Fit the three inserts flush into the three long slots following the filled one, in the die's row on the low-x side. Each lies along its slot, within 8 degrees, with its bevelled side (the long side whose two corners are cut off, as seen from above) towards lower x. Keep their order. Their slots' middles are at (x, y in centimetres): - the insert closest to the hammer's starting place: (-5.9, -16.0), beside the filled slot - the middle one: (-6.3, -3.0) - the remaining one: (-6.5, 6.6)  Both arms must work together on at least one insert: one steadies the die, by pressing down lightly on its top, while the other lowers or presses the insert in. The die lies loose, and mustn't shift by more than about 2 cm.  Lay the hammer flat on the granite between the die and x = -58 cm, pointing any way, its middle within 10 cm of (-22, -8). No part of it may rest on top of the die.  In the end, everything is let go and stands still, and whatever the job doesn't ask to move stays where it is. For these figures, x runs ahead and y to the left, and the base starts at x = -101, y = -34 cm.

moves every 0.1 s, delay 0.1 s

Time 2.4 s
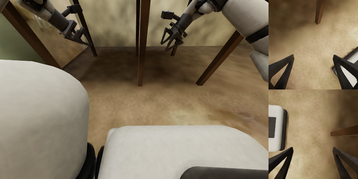C545 R540534368449586505496492600089e601522289 L434530366537581546581497441089e411519270

R496434497500481496500 L503434499503502501500
R493424495510484497500e418401471 L504434500503502501500e519447497
R496435497510489497500e441426481 L504457500e508455494
R500447500508494497500e468449490 L504477499
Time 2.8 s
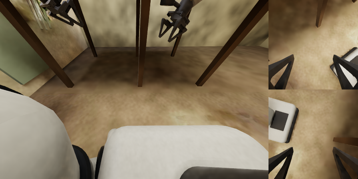C546 R538523368453587489470496595089e581493285 L433509366536580548582498442089e420504269

R499469499500495498500 L502493499
R497476496501492499500 L496478500
R499483496499493499500 L497475499
R499485497497496499500 L500477499
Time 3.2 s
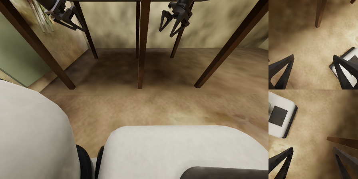C546 R540519369455589493464489593089e576489284 L436514368536580547581498441089e419506269

R501493498495497498500 L502492499
R503498499493497498500 L498502500e493475491
R499479496500493498500 L498477500e501464496
R498477496501493499500 L498470498
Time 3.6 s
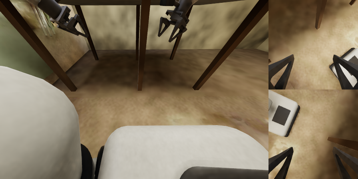C546 R537526368457590488459492591089e574491285 L433521365536580547581498442089e416508265

R500482497498495499500 L500475500
R502492498494496498500e497475508 L502498500
R500478496500493498500e495468503 L498485500
R499476497500493499500 L498480499
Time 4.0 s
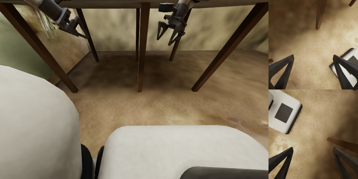C546 R538528367460591486453493588089e573490285 L433522365536580548581499441089e415506264

R499479498498496500500 L499481500
R501491500493496499500 L500497499
R501477497500493498500 L498482499
R501477497500493498500 L499479499
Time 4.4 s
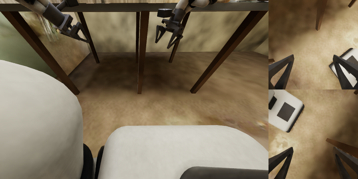C546 R536535370462591484447493585089e571495290 L432529369536580548580499440089e413511267

R501481498498495499500 L501482500
R503493499495497499500 L502498499
R504499499492497498500 L500504499
R502477497500493497500 L498478499
